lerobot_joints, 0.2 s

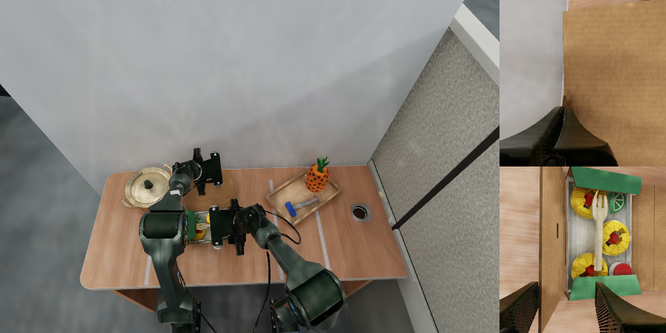R joints 27 78 -45 11 44 -76, 232 12 115, 20 28 -94, 96 11 24, 46. L joints -3 111 -74 -16 27 96, 476 112 85, 52 -14 -84, -85 -10 -51, 2. Camera -122 -37 1001, 56 -2 -83, -3 -100 0
{"right_j1.pos": 27.4, "right_j2.pos": 77.7, "right_j3.pos": -45.1, "right_j4.pos": 11.0, "right_j5.pos": 44.0, "right_j6.pos": -76.4, "right_grip.pos": 46, "left_j1.pos": -3.2, "left_j2.pos": 111.3, "left_j3.pos": -74.1, "left_j4.pos": -16.0, "left_j5.pos": 26.8, "left_j6.pos": 96.2, "left_grip.pos": 2}

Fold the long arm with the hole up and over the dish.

{"right_j1.pos": 23.4, "right_j2.pos": 84.8, "right_j3.pos": -51.0, "right_j4.pos": 12.7, "right_j5.pos": 42.9, "right_j6.pos": -81.2, "right_grip.pos": 35, "left_j1.pos": -3.1, "left_j2.pos": 111.6, "left_j3.pos": -74.3, "left_j4.pos": -15.8, "left_j5.pos": 27.8, "left_j6.pos": 96.1, "left_grip.pos": 0}
